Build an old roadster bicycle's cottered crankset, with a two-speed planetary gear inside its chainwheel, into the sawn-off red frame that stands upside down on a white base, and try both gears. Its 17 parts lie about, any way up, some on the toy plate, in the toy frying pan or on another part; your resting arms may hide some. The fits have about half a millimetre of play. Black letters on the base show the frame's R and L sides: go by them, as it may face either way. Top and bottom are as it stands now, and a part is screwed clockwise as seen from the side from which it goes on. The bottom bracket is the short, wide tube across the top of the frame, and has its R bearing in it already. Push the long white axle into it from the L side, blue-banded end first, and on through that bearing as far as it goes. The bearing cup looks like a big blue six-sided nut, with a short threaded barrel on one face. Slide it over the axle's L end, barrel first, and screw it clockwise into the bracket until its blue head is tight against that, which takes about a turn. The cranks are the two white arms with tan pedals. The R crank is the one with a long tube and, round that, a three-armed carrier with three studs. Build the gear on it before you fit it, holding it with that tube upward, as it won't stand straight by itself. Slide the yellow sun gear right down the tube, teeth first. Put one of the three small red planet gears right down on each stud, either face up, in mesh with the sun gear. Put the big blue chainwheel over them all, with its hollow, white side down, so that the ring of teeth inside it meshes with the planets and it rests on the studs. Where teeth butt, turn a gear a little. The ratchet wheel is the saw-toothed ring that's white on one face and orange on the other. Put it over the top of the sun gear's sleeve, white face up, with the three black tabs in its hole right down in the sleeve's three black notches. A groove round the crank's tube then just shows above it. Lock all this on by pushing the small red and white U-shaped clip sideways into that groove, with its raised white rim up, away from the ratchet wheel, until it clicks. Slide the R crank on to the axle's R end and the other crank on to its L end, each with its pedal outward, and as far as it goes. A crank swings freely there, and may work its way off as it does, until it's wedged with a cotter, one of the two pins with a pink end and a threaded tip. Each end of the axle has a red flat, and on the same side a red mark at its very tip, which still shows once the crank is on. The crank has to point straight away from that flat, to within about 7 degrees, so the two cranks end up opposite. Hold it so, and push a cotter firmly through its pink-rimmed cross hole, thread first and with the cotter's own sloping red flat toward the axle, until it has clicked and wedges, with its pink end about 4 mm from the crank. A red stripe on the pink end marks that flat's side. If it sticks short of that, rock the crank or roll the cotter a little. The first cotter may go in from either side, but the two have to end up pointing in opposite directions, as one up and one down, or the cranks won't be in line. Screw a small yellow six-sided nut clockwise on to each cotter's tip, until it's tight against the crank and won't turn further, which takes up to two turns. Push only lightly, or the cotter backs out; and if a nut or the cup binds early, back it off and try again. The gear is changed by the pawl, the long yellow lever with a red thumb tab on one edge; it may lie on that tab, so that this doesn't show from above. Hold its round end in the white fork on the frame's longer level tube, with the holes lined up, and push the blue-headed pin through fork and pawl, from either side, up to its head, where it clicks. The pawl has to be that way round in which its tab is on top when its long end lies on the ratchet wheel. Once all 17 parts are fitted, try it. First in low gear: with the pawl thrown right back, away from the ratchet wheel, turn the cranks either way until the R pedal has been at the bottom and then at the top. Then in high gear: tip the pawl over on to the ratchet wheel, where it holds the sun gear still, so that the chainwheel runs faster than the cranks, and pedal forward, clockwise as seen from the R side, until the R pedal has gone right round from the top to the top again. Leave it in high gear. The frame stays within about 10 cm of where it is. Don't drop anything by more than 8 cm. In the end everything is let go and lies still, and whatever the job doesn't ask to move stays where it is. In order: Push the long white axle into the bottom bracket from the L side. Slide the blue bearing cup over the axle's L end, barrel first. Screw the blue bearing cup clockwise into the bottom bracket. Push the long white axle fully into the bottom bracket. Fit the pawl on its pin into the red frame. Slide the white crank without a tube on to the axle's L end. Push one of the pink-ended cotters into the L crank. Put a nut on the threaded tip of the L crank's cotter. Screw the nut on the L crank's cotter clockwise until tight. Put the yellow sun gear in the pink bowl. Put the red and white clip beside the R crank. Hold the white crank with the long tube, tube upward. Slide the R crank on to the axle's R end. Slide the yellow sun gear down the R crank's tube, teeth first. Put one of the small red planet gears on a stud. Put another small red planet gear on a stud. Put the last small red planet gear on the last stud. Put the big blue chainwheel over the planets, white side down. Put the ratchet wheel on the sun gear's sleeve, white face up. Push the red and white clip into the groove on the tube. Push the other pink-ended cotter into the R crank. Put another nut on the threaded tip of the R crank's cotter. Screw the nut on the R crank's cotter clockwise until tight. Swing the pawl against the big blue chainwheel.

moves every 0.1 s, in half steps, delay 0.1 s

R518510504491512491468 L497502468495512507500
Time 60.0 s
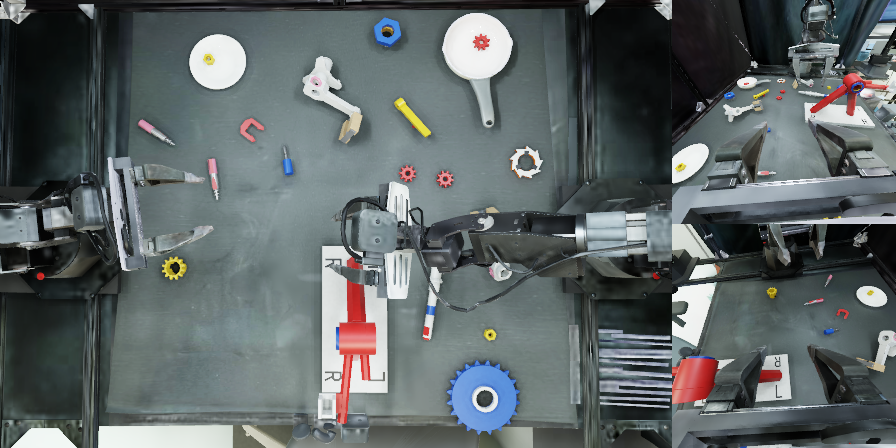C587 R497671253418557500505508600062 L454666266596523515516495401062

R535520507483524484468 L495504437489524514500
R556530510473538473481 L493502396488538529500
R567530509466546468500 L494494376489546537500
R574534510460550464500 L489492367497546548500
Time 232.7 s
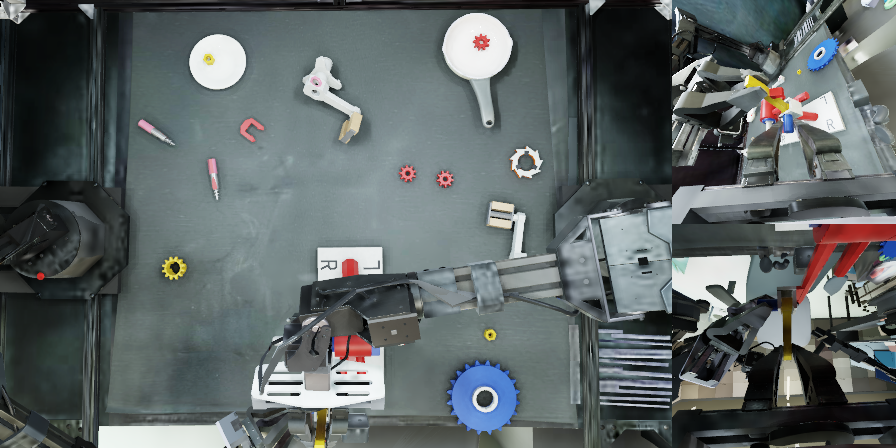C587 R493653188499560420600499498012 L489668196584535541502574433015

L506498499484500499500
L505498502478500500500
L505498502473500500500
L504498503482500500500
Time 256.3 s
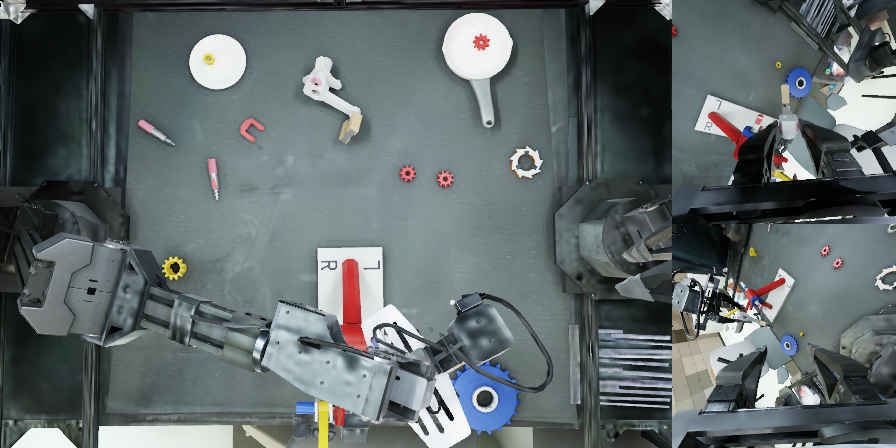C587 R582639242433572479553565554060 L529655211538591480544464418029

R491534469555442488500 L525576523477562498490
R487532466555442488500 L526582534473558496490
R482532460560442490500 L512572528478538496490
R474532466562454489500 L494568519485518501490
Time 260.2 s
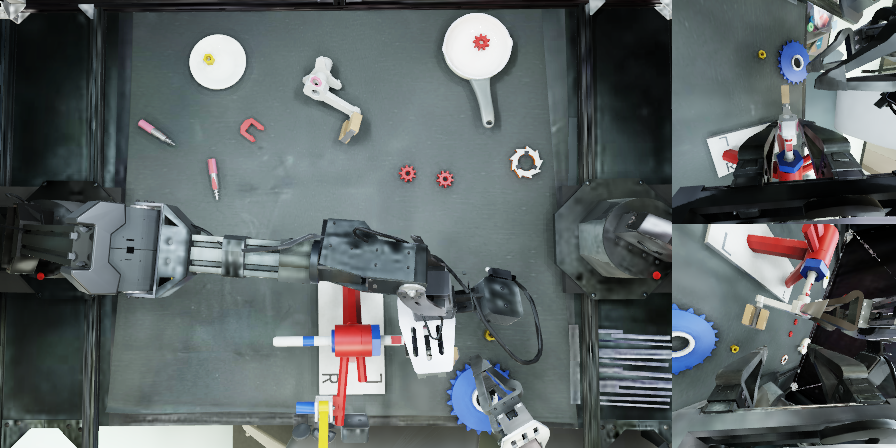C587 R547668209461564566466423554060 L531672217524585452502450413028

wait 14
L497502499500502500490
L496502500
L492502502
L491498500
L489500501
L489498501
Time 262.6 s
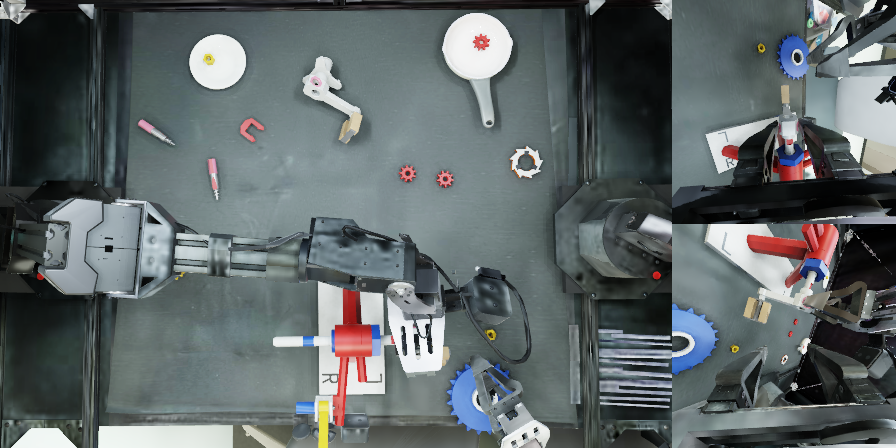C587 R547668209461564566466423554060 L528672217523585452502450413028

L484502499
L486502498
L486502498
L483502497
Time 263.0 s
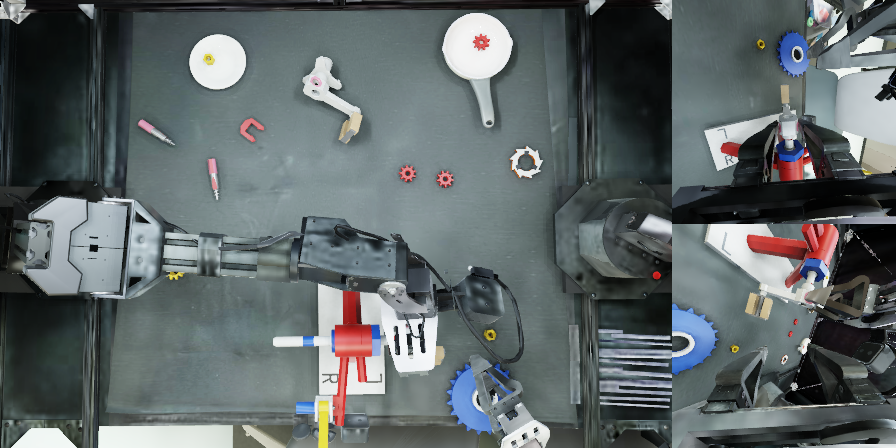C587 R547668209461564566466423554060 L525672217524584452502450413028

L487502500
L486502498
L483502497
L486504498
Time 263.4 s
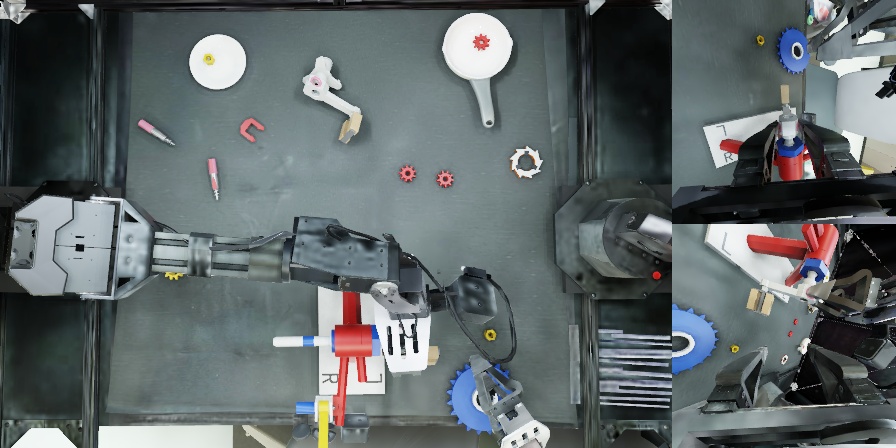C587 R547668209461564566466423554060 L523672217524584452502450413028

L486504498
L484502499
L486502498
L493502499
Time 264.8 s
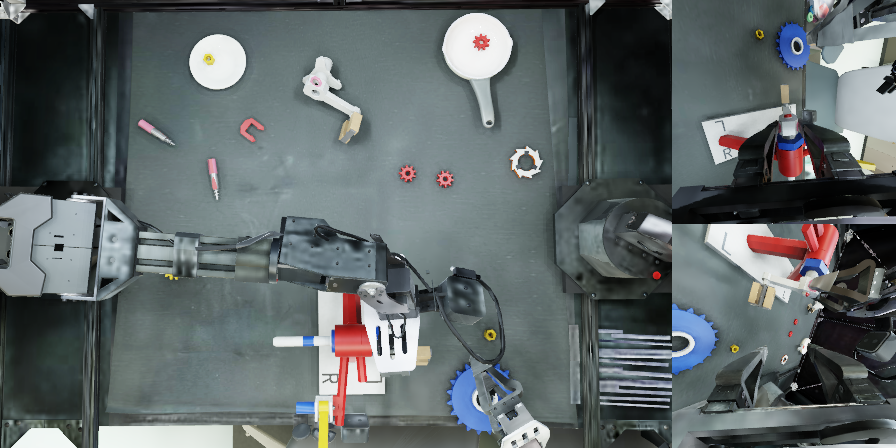C587 R547668209461564566466423554060 L520672217524584452501450413028

L498502501518500500490
L500502500530500501490
L500502500537500502490
L503500501539502503490
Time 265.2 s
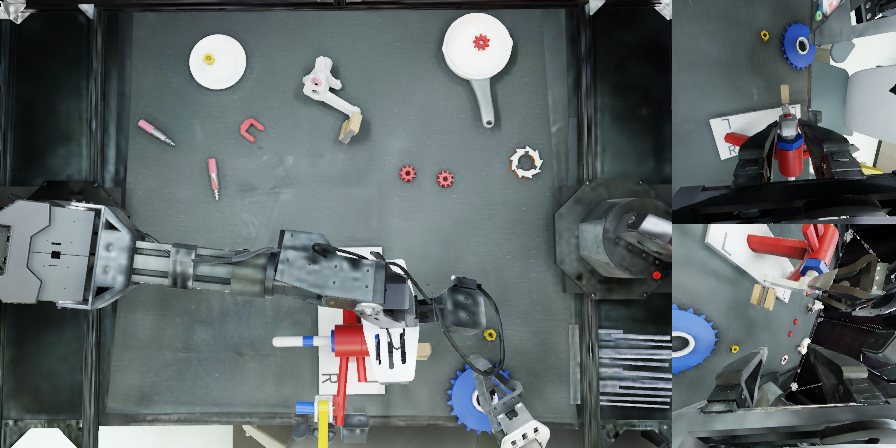C587 R547668209461564566466423554060 L520672217524589462501461408028

L504504498539502503490
L505502497538500501490
L505502497538500501490
L504504498534500501490
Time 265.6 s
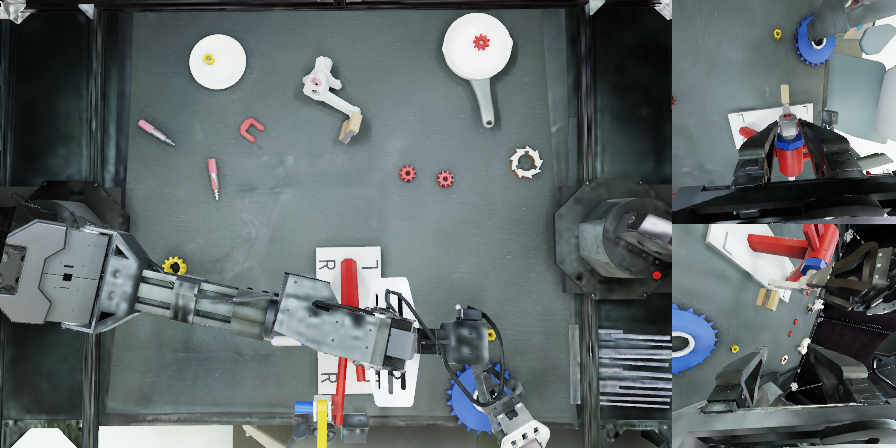C587 R547668209461564566466423554060 L520672218523596484501483401028

L506502499527500500490
L506502499515498499490
L505504497506498499490
L505504497
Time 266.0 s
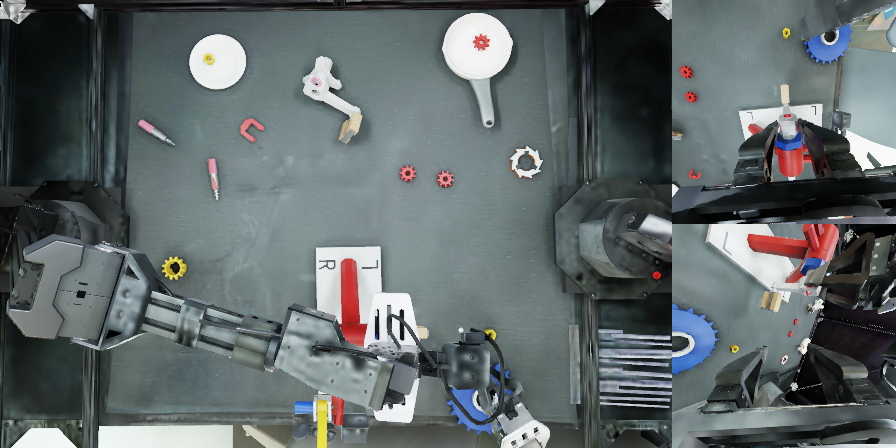C587 R547668209461564566466423554060 L520672218523597497500497400028

L505502497
L505504497
L504502498
L504504498
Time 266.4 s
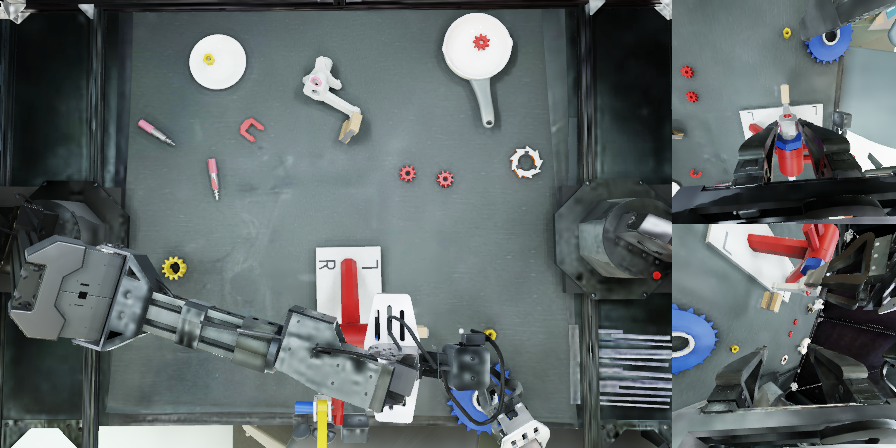C587 R547668209461564566466423554060 L520672218522597498501498400028

L504504498
hold
hold
L499504498
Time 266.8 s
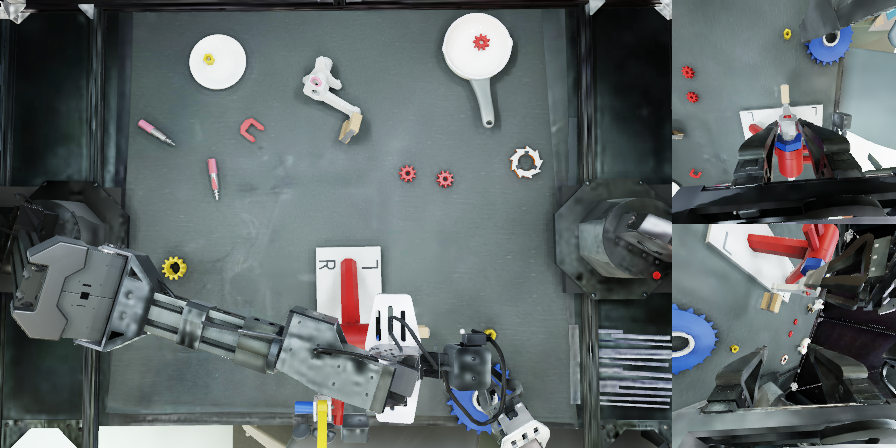C587 R547668209461564566466423554060 L520672218523597498501498400028

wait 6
L499502498501500502515
L499502498501502502515
L500500500500500500513
hold
hold
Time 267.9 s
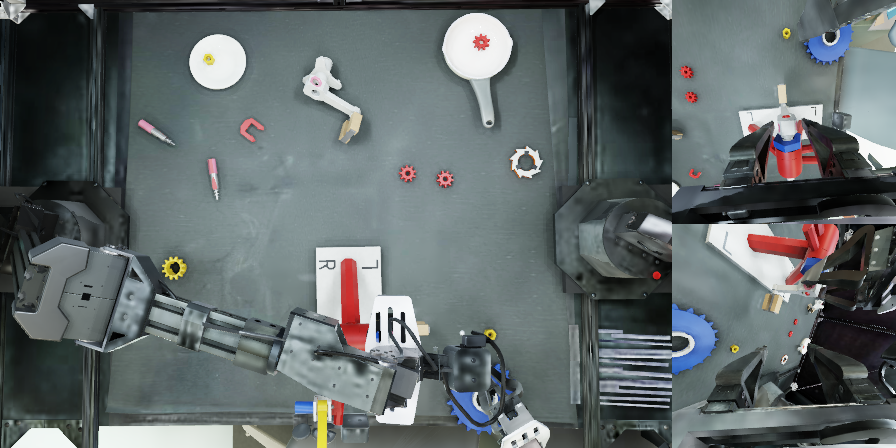C587 R547668209461564566466423554060 L520672217523597498501498400042

L500500504
L500500504
hold
hold
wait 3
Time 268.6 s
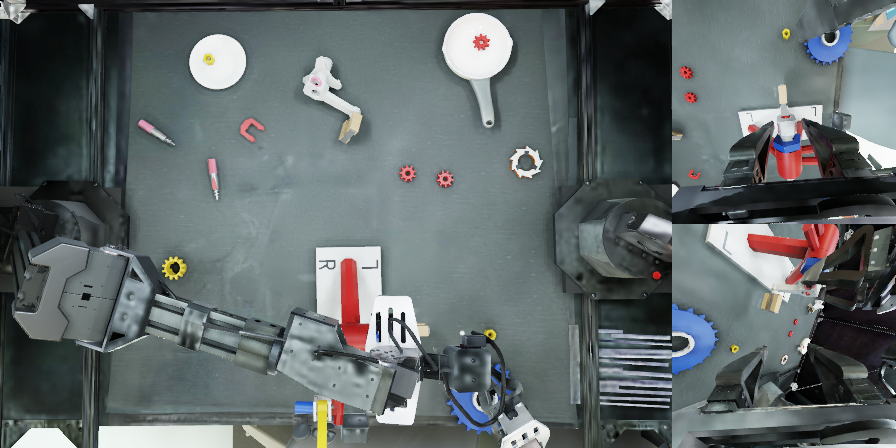C587 R547668209461564566466423554060 L520673217523597498501498400042

hold
hold
L500496500
L502494499
L503496501
L502496499
L502496499
L503496501
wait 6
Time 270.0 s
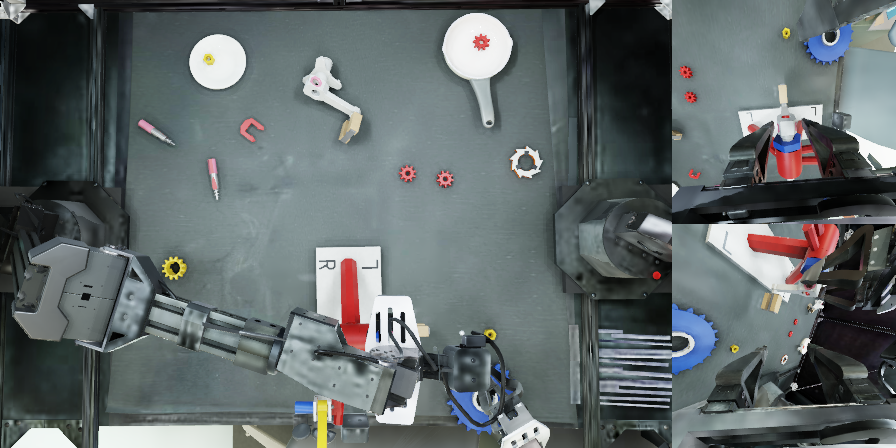C587 R547668209461564566466423554060 L520673217523597498501498400042

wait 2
L492468502
L484440504503502501500
L451434527513514503500
L422446550521528507500
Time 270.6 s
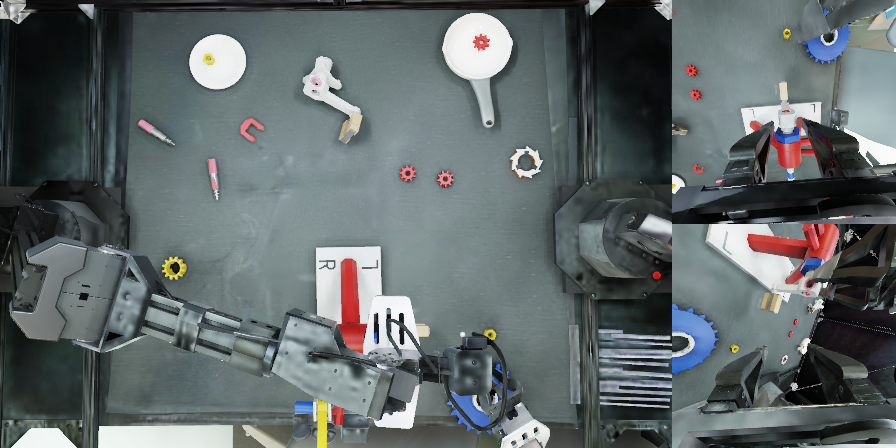C587 R547668209461564566466423554060 L518667218522598499500499400042

L401480570530540512500
L392514579535546516500
L391536582534548519484
L391546582534550519484
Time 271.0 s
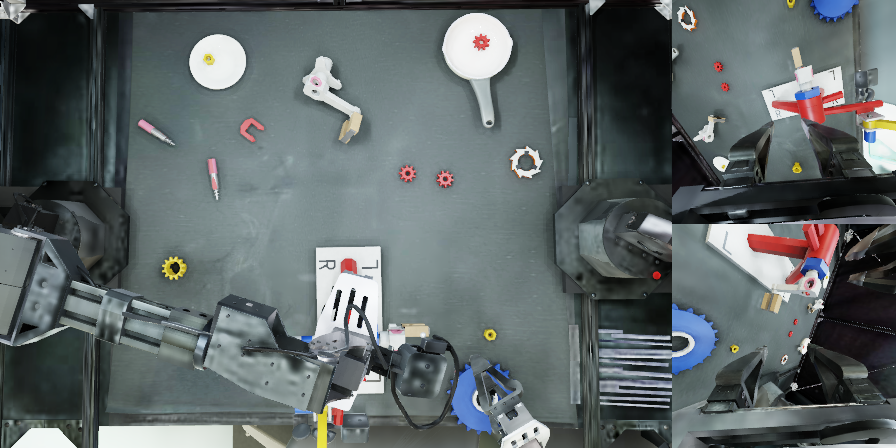C587 R547668209461564566466423554060 L503662230519598511475515404039

L392552583533550521491
L393556585531550522500
L393564585530548525500
L394570587530548528500
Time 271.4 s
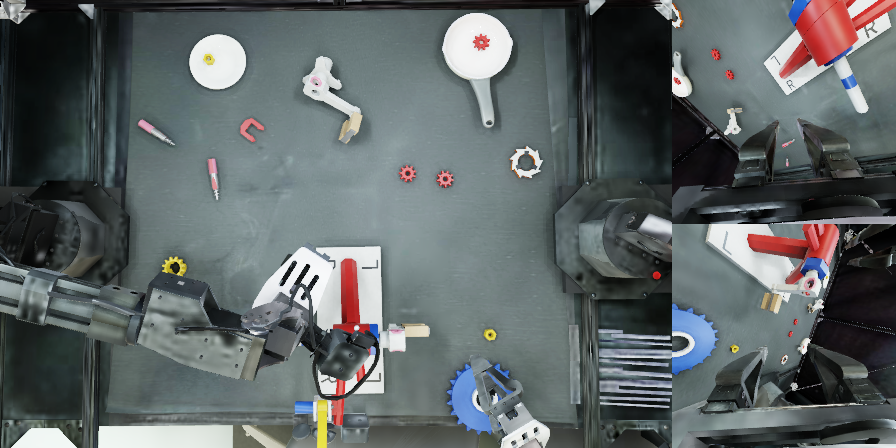C587 R547668209461564566466423554060 L485667243515596524444528422027

L395576584528548533500
L396580582527546536500
L396586582526544538500
L396588579522544540500
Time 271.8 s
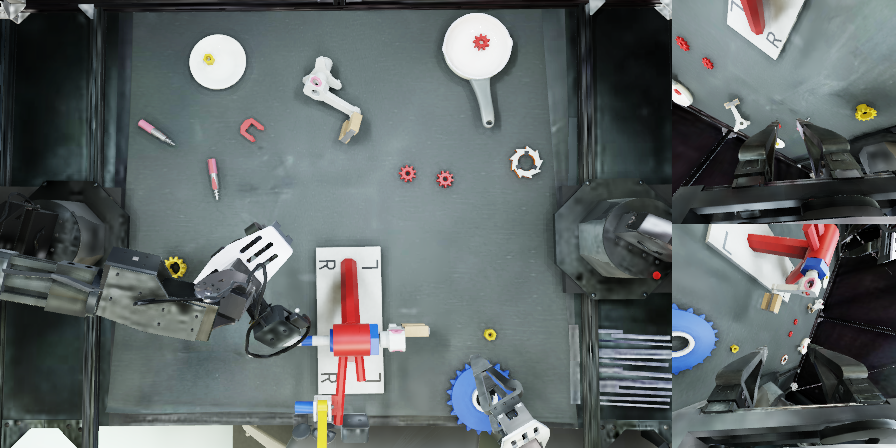C587 R547668209461564566466423554060 L468677257509593536420528448027

L397590576520544544500
L397592576518540549500
L411582563514532545500
L424572549511524539500
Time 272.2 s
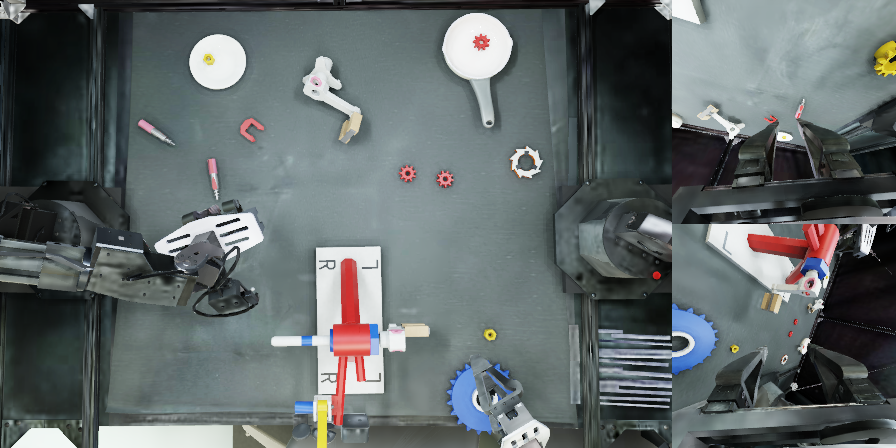C587 R547668209461564566466423554060 L453689269500589545404514474027

L448554531507514528500
L465538515505506520500
L475528508503502514500
L476524505502500513500
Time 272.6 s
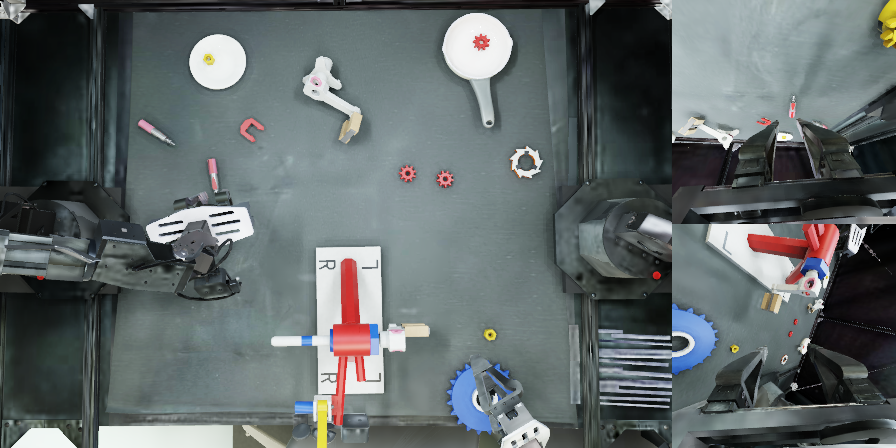C587 R547668209461564566466423554060 L448694274496588548402505482027

L476522505502500513500
L474522506502500513500
L480518505503500510500
L488510504501498506500
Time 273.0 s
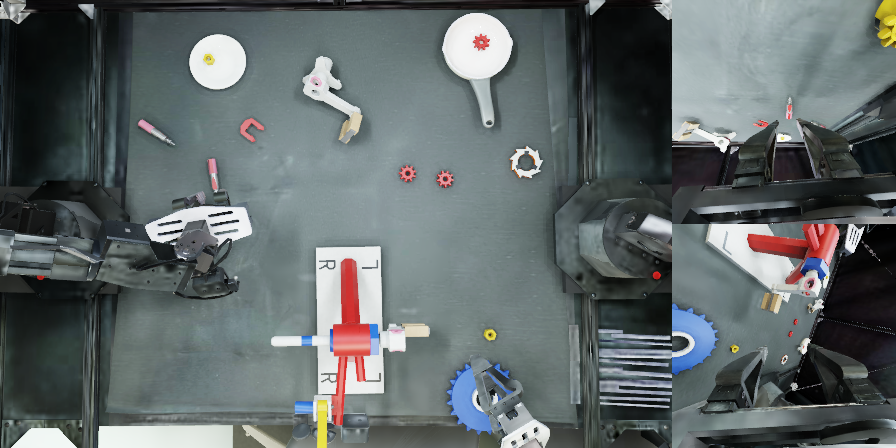C587 R547668209461564566466423554060 L446696274493587548402502482027

L495506503
L498504501
hold
hold
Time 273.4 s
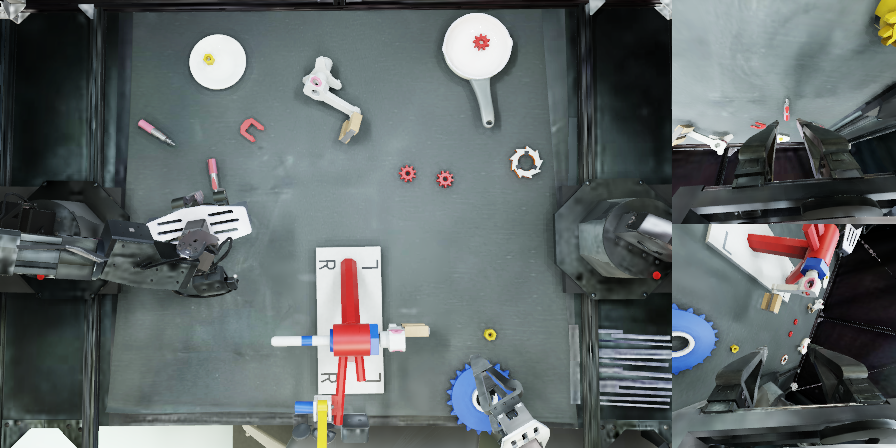C587 R547668209461564566466423554060 L445697274491587548402500482027

hold
L496500509496486493500
L496498518491474487500
L492496533487456478500
L491496540484444472500
L490494543483440471500
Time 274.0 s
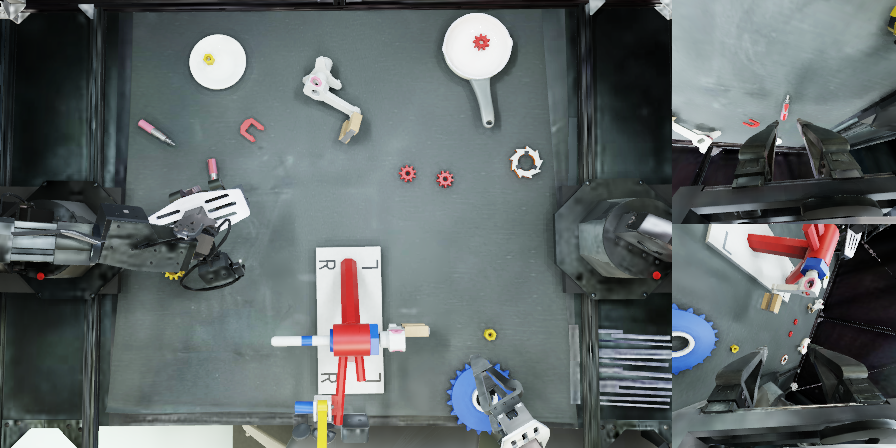C587 R547668209461564566466423554060 L444697278490590542407506465027

L490494543480438470500
L492494542479438468500
L494494541481438467500
L496494540481438467500
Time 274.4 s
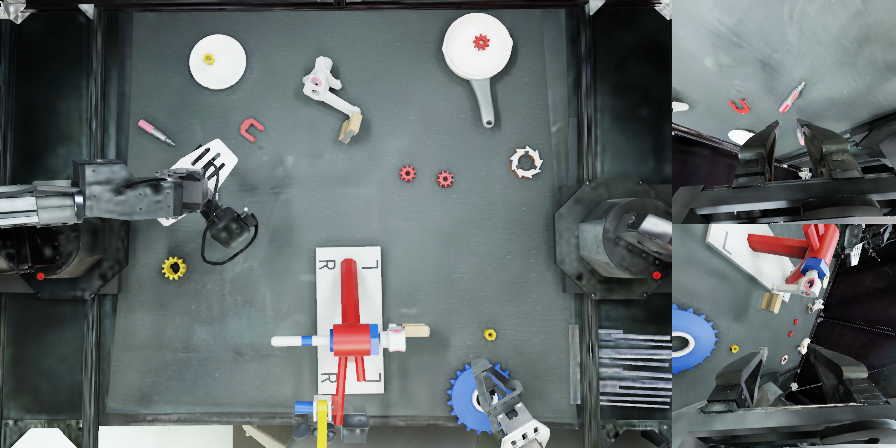C587 R547668209461564566466423554060 L442697286493596528428515432027

L494496541482438469500
L495494543482438469500
L495494543482438469500
L497492544481436467500
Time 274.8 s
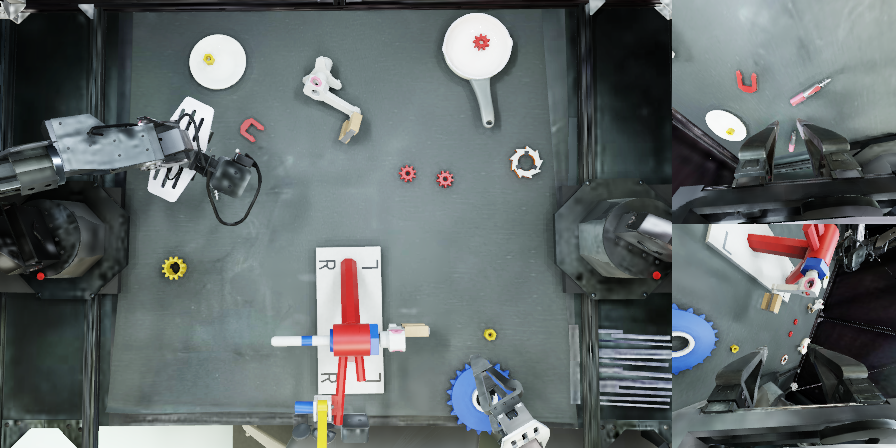C587 R547668209461564566466423554060 L440697294502599516461515409027

L497492544481436467500
L497492544482438469500
L499490543482440469500
L501490538487450473500
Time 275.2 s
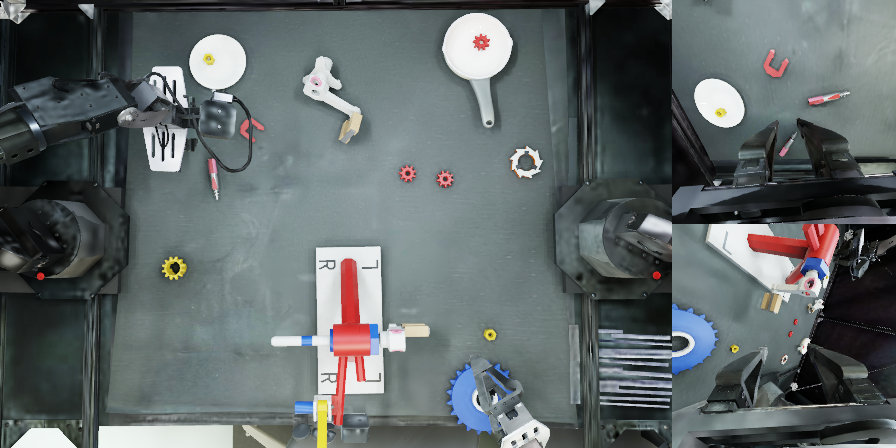C587 R547668209461564566466423554060 L438697301515599507501507400027

L502492535491460478500
L505494520496478487500
L506496508498490492500
L508496503
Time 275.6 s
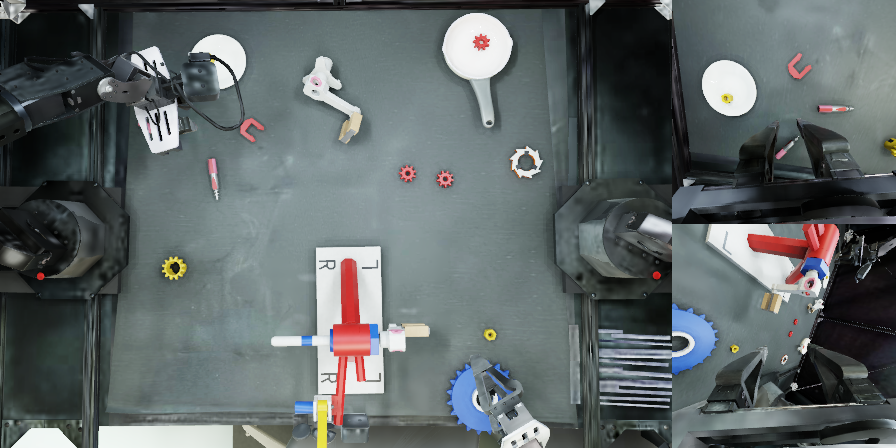C587 R547668209461564566466423554060 L438696306524597506522500403027

L504498503
L504496504
L504498503
L504498503
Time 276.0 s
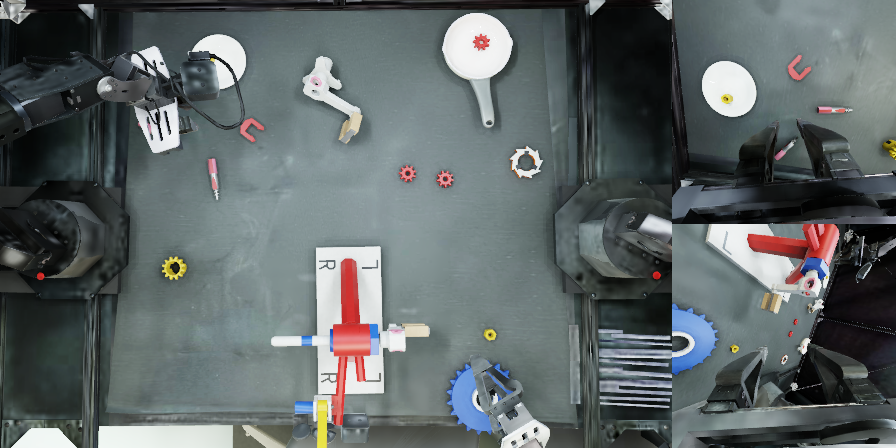C587 R547668209461564566466423554060 L438696306525597505523499403027

L504496503
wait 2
L503498492502518504500
L504498482504534504500
L510496470506554508500
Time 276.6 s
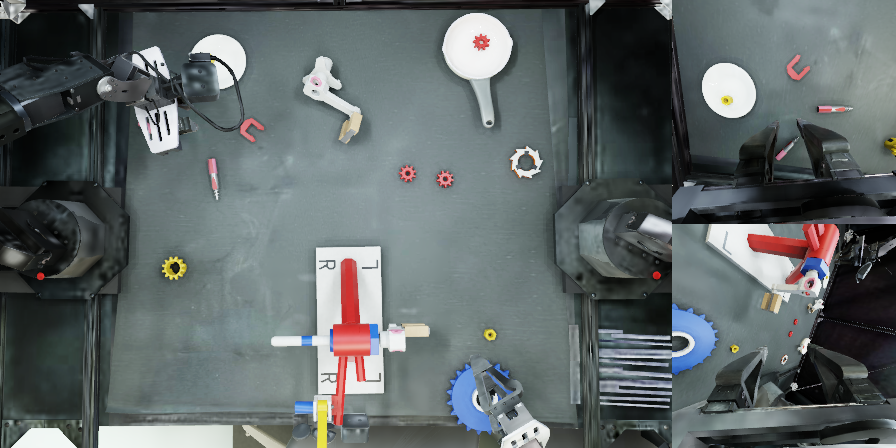C587 R547668209461564566466423554060 L438696305524597505518500402027

L513496460507566510500
L513496455507572510500
L513496455507572510500
L512494458507572510500
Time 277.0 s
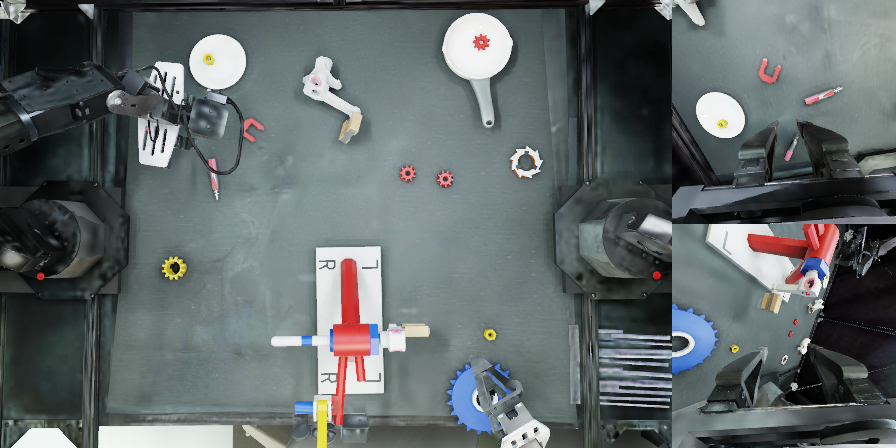C587 R547668209461564566466423554060 L439696299520598500478504403027

L513494460509572509500
L515492459509572509500
L513492460510574511500
L513494460510574511500
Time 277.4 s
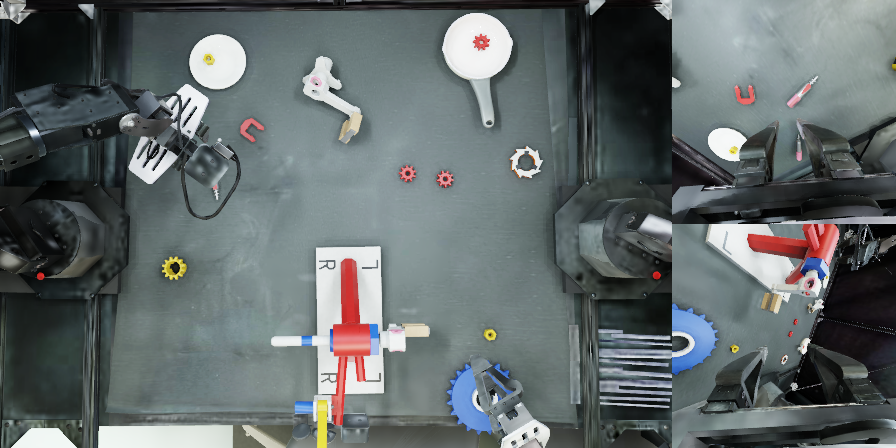C587 R547668209461564566466423554060 L441696292512599497437505422027

L516492461509572509500
L517492462509572509500
L515492463507570510500
L513492469506558508500
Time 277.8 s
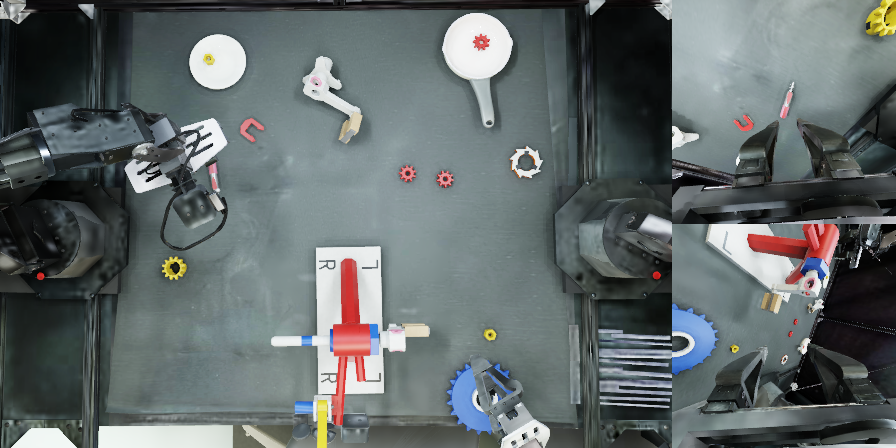C587 R547668209461564566466423554060 L442696285505600498409504458027

L512494474505548506500
L511496486504528503500
L508496494503512501500
L505496497
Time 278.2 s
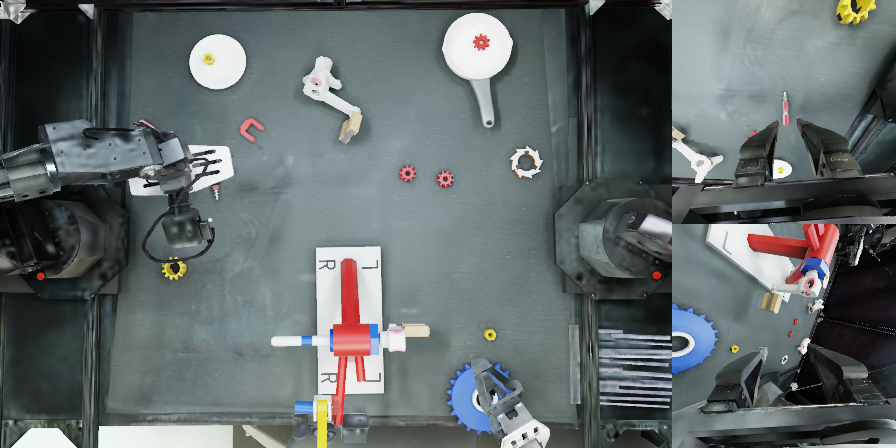C587 R547668209461564566466423554060 L444695281501600500402501482027

L506496499
L504496500
L504496500
hold
L504498498
